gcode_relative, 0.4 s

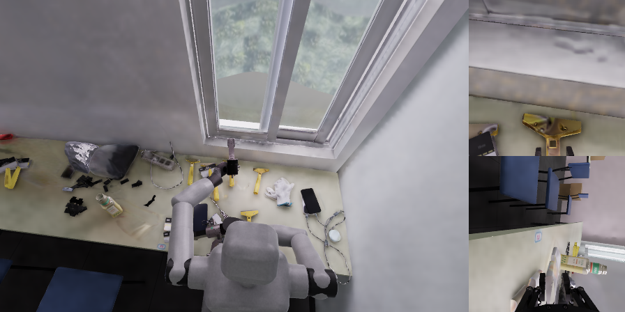R 189 318 71, -20 93 -31, -7 30 95, 22. L 650 113 45, 54 7 -84, 14 -99 0, 35. Camera -99 48 1328, 54 3 -84, 8 -100 1

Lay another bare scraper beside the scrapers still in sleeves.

T1 G91 G1 X-2.3 Y4.6 Z-28.1 A-3.9 B-0.5 C0.2 S43.5
T2 G91 G1 X-4.3 Y-0.5 Z23.2 A0.0 B0.0 C0.0 S35.9
